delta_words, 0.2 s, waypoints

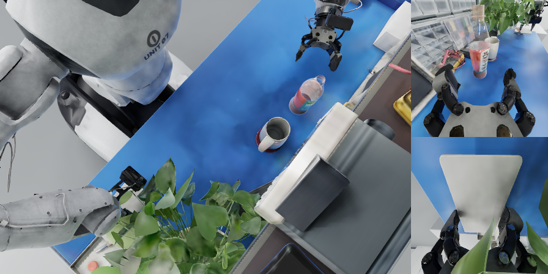R -253 1002 17, -1 100 3, 78 3 -63, 88. L 332 916 446, -27 8 -96, -96 0 27, 102. Camera 1050, 0 97 23, 100 0 0

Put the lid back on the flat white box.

R left 9 up 1 near 24 tipaway 0 close 14 L right 0 open 1
